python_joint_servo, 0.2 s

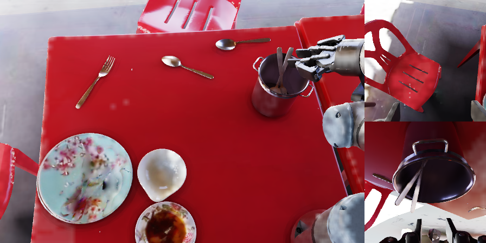R joints -100 -73 -151 -6 117 152, 383 -463 201, 65 36 -67, -48 88 0, 34. L joints -45 -53 -111 -86 70 41, 373 439 430, 47 -1 -88, 0 -100 1, 88. Camera 1 -5 875, 42 -19 -89, -35 -93 4
right.servo_j([-1.750, -1.275, -2.628, -0.097, 2.051, 2.646])
right.gripper.move(0.034)
left.servo_j([-0.786, -0.923, -1.930, -1.504, 1.226, 0.716])
left.gripper.move(0.088)

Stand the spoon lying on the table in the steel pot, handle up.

right.servo_j([-1.766, -1.195, -2.589, -0.219, 2.062, 2.632])
